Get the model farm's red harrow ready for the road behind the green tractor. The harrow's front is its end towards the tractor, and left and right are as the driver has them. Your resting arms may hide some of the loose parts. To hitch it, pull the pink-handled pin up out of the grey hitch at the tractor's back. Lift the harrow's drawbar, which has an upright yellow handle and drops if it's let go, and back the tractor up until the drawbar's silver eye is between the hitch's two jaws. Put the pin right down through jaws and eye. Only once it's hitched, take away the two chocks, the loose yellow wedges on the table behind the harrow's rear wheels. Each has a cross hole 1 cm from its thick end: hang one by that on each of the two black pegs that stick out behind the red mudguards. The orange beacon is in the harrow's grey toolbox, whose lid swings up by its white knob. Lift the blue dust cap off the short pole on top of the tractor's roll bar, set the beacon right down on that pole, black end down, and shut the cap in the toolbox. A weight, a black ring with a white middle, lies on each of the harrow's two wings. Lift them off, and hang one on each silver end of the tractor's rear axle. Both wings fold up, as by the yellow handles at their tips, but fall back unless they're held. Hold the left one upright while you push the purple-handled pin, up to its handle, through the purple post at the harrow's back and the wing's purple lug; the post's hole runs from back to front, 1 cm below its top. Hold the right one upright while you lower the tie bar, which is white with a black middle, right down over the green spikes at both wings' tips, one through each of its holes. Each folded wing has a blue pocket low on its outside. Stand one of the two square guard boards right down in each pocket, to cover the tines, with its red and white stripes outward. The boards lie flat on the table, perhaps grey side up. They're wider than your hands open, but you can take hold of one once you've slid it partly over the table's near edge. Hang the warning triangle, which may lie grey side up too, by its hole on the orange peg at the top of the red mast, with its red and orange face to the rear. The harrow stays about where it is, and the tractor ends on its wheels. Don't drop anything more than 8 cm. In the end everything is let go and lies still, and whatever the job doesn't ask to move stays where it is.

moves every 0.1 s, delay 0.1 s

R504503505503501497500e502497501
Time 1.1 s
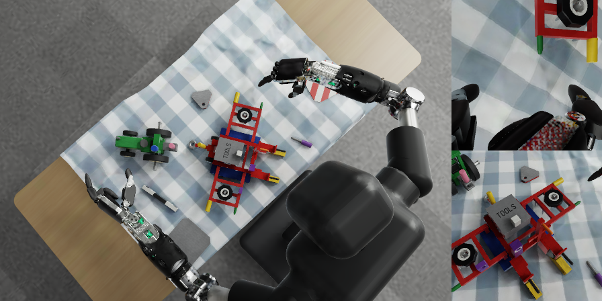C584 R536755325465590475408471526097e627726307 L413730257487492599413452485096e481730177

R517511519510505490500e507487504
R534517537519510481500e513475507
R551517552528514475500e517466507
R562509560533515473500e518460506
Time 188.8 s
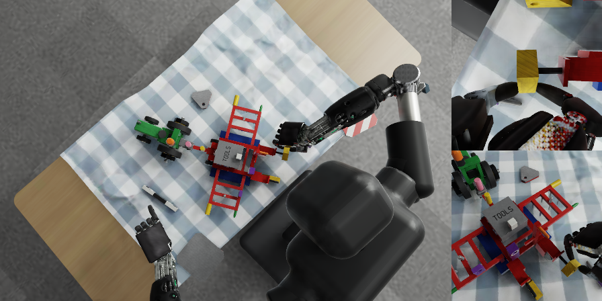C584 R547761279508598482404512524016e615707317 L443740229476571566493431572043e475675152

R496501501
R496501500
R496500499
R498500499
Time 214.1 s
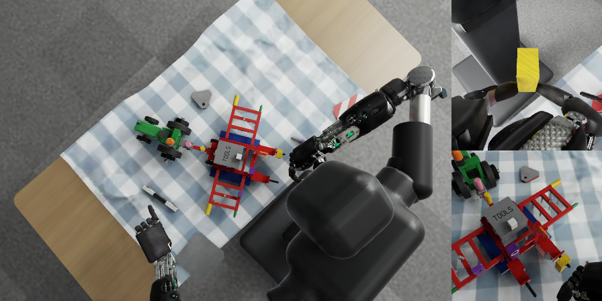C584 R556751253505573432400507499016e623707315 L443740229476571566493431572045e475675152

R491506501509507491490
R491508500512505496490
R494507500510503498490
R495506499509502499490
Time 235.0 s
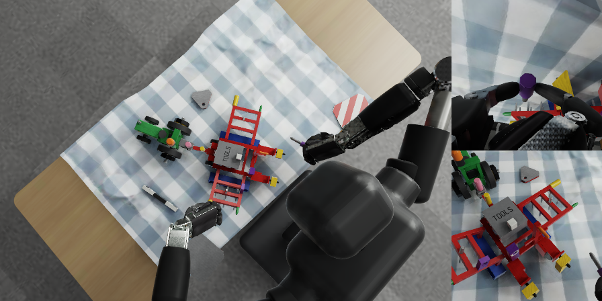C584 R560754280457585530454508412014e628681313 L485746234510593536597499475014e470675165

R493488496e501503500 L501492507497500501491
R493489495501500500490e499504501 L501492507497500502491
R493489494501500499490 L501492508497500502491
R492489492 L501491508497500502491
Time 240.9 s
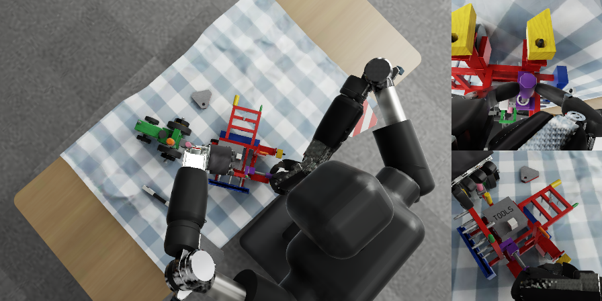C584 R531748256437576514482504402014e592694318 L491730260495598480597499475014e480657210

R499499503
R499498502
R499497502
R498497500
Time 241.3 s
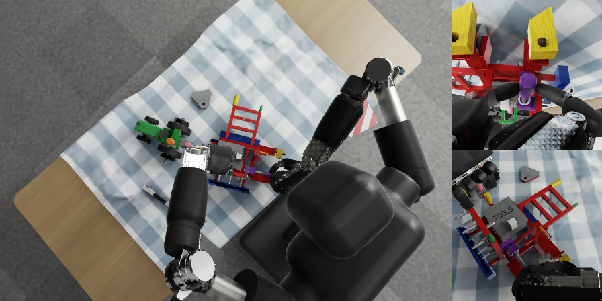C584 R531748257437576514482503402014e592694318 L491730260495598480597499475014e480657210

R498497499
R497498498
R497499498
R497500499
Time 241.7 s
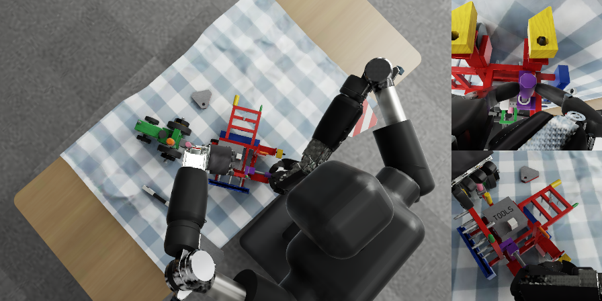C584 R531748257437577515482504402014e592694318 L491730260495598480597499475014e480657210

R498500500
hold
hold
hold
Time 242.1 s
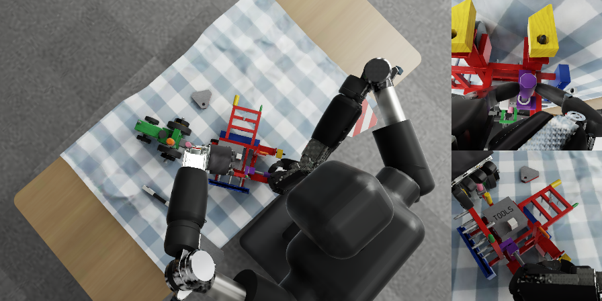C584 R530748257437576515482504402014e591694318 L491730260495598480597499475014e480657210

hold
R496499500
R494499501
R493499501
R494499501
R494499501
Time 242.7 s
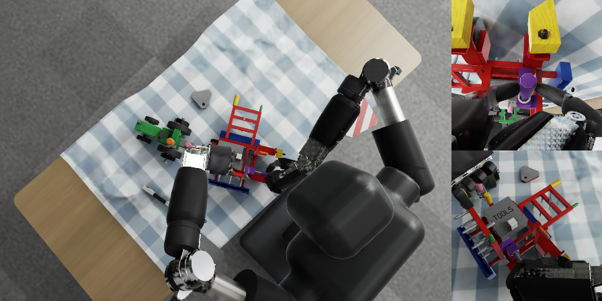C584 R528748257437576514482504402014e590694318 L491730260495598480597499475014e480657210

R494499501
R495499501
R496499501
R496499501
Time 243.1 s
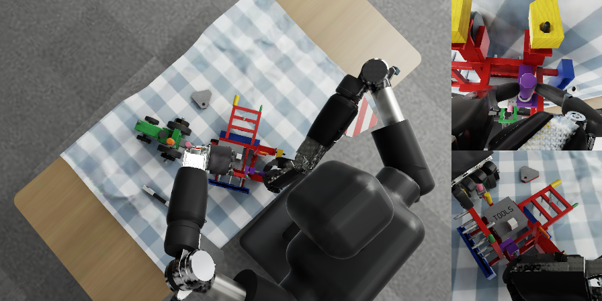C584 R526748258437576514482503402014e589694318 L491730260495598480597499475014e480657210

R495499501
R496499500
R497499500
R496499500
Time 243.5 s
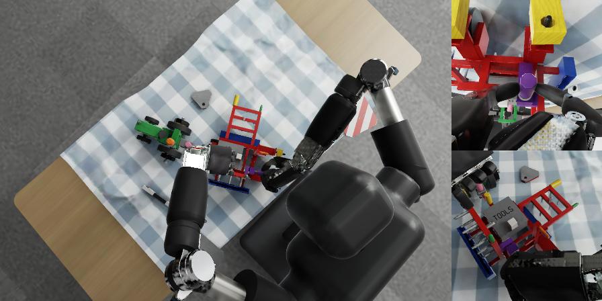C584 R525748258437576514482504402014e589694318 L491730260495598480597499475014e480657210

R496499501
R496499501
R496499501
R495499500
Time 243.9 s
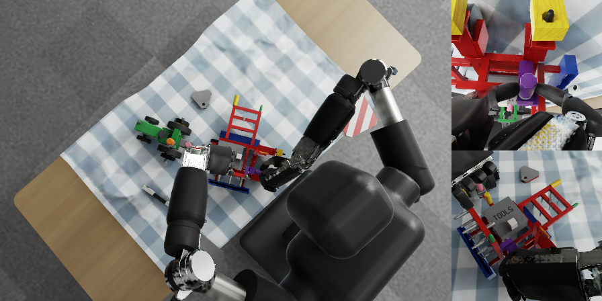C584 R524748259437576514482503402014e588695318 L491730260495598480597499475014e480657210

R495499500
R497499501
R497499501
R497498501
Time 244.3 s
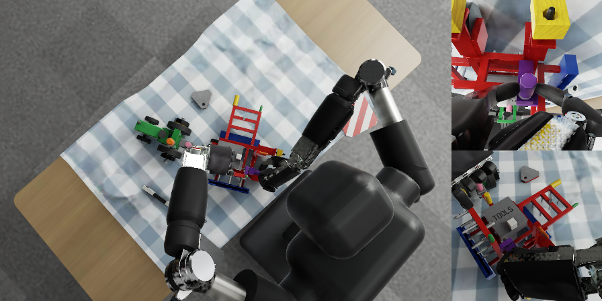C584 R523748259437577514483504402014e588695318 L491730260495598480597500475014e480657210

R497498501
R497499501
R497499501
R497498501
R497498501
R497499501
R497499501
R497498501
R497498501
R497498501
R498498501
R497498501 L501501500499500501522
R497498501 L501501500499500501522
R498498501 L501501499500500500515
R498499501 L499499499500500500505
R498499501
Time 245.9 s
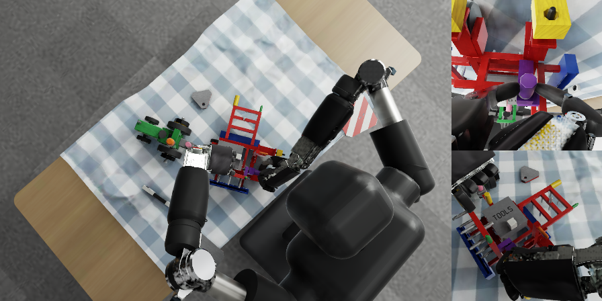C584 R523748259437577514483503402014e588695318 L491730260495598479597500475025e481657210

R498499501
hold
L503495506
L506491511
L507489515502497499500
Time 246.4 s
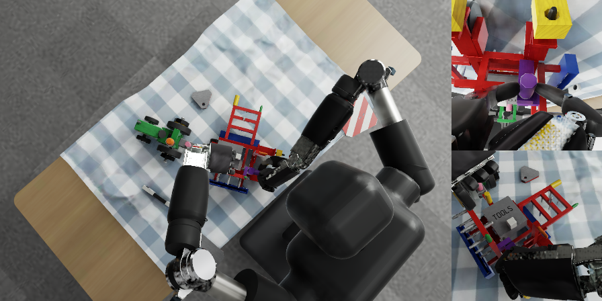C584 R522748259437576514483504402014e587695318 L491729261494598479597500475025e481657210

L506489515504493498500
L498493510507488497500
L494498506509485497500
L490501502508484496500
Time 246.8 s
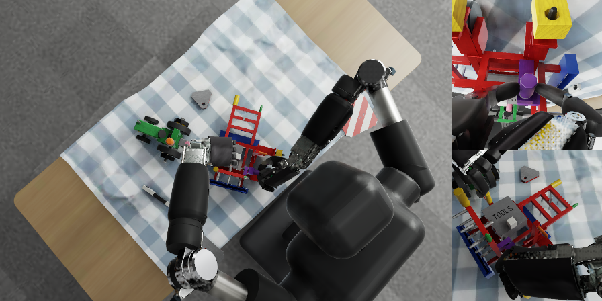C584 R522748259437576514482504402014e587695318 L492726267500599486599498488025e481656210

L490502501508484496500
L490502501508483496505
L491502500508484496505
L490503500509484496500
